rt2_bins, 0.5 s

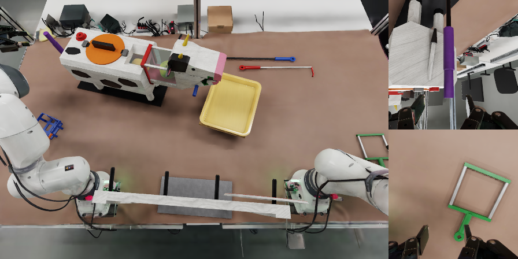R 148 -871 188, -13 -7 -99, 41 -91 1, 51. L 624 794 368, 38 -82 -42, 91 42 1, 59. Camera -85 10 1040, 35 2 -94, 0 -100 -2

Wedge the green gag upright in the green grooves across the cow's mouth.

0 104 98 105 133 107 83 103 128 128 128 128 128 128 77
